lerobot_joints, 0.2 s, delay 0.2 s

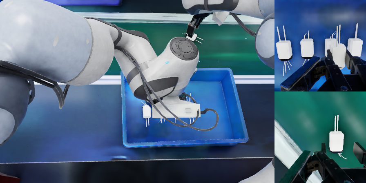R joints -6 43 11 -90 -9 132 -47, 697 -300 43, 0 0 -100, -82 57 0, 55. L joints -29 25 -26 -120 19 142 -69, 337 -134 64, 0 0 -100, -2 100 0, 27. Camera 0 7 857, 45 -6 -89, -3 -100 5
{"right_j1.pos": -5.7, "right_j2.pos": 42.6, "right_j3.pos": 10.7, "right_j4.pos": -90.2, "right_j5.pos": -9.2, "right_j6.pos": 132.4, "right_j7.pos": -46.9, "right_grip.pos": 63, "left_j1.pos": -28.8, "left_j2.pos": 25.2, "left_j3.pos": -26.1, "left_j4.pos": -119.8, "left_j5.pos": 18.6, "left_j6.pos": 141.7, "left_j7.pos": -68.6, "left_grip.pos": 30}

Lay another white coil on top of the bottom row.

{"right_j1.pos": -5.5, "right_j2.pos": 44.8, "right_j3.pos": 10.5, "right_j4.pos": -89.3, "right_j5.pos": -9.6, "right_j6.pos": 133.5, "right_j7.pos": -47.2, "right_grip.pos": 62, "left_j1.pos": -29.9, "left_j2.pos": 27.8, "left_j3.pos": -25.0, "left_j4.pos": -118.3, "left_j5.pos": 19.6, "left_j6.pos": 142.6, "left_j7.pos": -69.2, "left_grip.pos": 0}
